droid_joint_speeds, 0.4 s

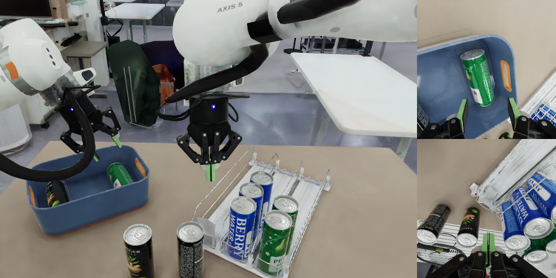R joints 23 7 23 -103 5 99 34, 368 -4 187, -21 -4 -98, 19 -98 0, 0. L joints -17 0 10 -125 -31 128 -5, 542 256 129, 6 -42 -90, 31 -86 42, 61. Camera -153 9 562, 87 -1 -49, 0 -100 3

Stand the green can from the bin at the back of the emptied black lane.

[0.00, 0.00, 0.00, 0.00, 0.00, 0.00, 0.00, 1.00, 0.02, 0.07, 0.02, 0.04, -0.08, 0.04, -0.10, 0.25]
